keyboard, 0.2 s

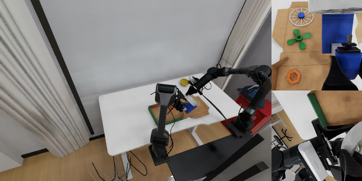R 375 721 718, -68 69 -24, 73 64 -22, 3. L 344 819 685, 72 66 21, 31 -2 -95, 34. Camera 961, 0 69 73, 100 1 0

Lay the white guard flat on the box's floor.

R> d13 r18 w5 l1 x3 L> x14
